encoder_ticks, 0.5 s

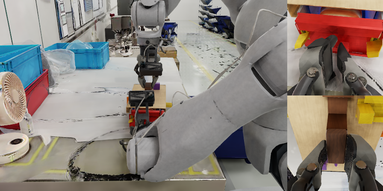R joints 54 -95 -57 -86 39 -33 48, 415 -37 100, 0 1 -100, 100 -10 -1, 23. L joints -4 -47 42 -74 41 -37 53, 429 113 28, 4 -97 -23, -100 -5 1, 0. Camera 447 791 400, -2 -93 -38, -100 2 0
2660,964,1397,1071,2490,1678,2598,23,2002,1517,2529,1208,2511,1624,2648,0

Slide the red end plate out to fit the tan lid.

2610,923,1446,1154,2519,1698,2659,0,2002,1517,2529,1208,2511,1624,2648,0
